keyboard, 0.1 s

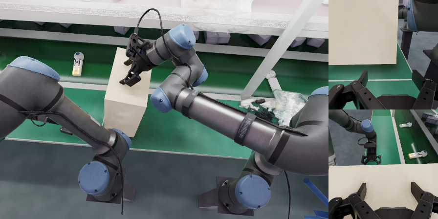R -152 623 484, -73 68 6, 8 0 100, 88. L -388 930 404, 95 30 -8, -8 0 -100, 88. Camera 1015, 2 89 46, 100 -2 0

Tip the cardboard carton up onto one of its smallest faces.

R> a4 L> a4 r1 s4
